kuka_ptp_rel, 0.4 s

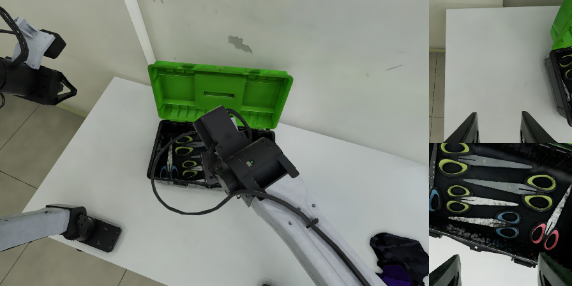R joints 51 96 92 -64 7 19, 258 -20 209, 33 22 -92, 51 -86 -2, 60. L joints 12 75 97 -83 5 12, 270 355 319, 50 2 -87, 0 -100 -2, 32. Camera 78 -60 718, 40 13 -91, 32 -95 0

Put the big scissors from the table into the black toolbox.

R: PTP_REL {A1 0.06, A2 -0.04, A3 -0.04, A4 -0.05, A5 0.11, A6 -0.11}
R: GRIP(60.0)
L: GRIP(31.2)
